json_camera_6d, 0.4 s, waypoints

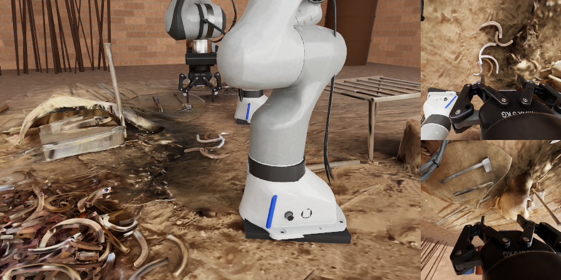R -168 -503 1287, -50 80 32, -4 35 -94, 88. L -36 -136 1032, 1 93 36, -99 6 -15, 88. Camera 383, 0 -94 -35
{"right": {"position": [-0.168, -0.503, 1.287], "rotation": [0.865, 0.481, 0.144, -0.040, 0.352, -0.935], "gripper": 0.088}, "left": {"position": [-0.036, -0.136, 1.032], "rotation": [0.158, 0.351, -0.923, -0.987, 0.062, -0.145], "gripper": 0.088}}

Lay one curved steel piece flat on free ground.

{"right": {"position": [-0.168, -0.503, 1.287], "rotation": [0.865, 0.481, 0.144, -0.040, 0.352, -0.935], "gripper": 0.088}, "left": {"position": [-0.029, -0.133, 1.039], "rotation": [0.152, 0.347, -0.925, -0.988, 0.059, -0.140], "gripper": 0.088}}
